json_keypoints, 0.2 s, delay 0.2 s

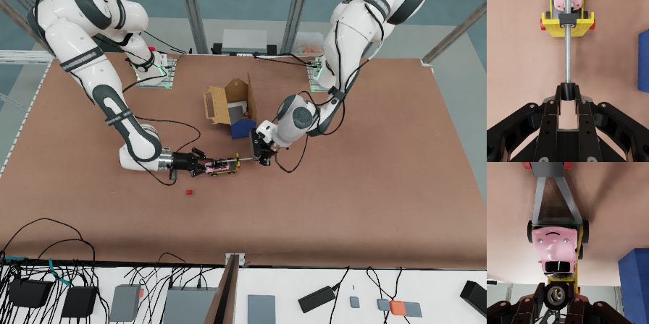R 568 -124 97, -11 86 -50, -99 -12 0, 31. L 537 96 102, 3 -32 -95, -99 -13 1, 20. Camera 839 28 932, -32 0 -95, -2 100 1
{"right": {"points": [581.3, -226.9, 156.3, 594.0, -120.3, 96.8, 542.9, -126.7, 96.7]}, "left": {"points": [533.8, 134.4, 215.6, 517.5, 93.1, 102.3, 557.2, 98.3, 101.8]}}

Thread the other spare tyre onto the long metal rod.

{"right": {"points": [577.7, -228.8, 158.4, 574.7, -124.3, 98.6, 554.7, -126.8, 98.6]}, "left": {"points": [533.7, 134.4, 215.7, 527.3, 94.4, 102.3, 547.2, 97.0, 102.0]}}
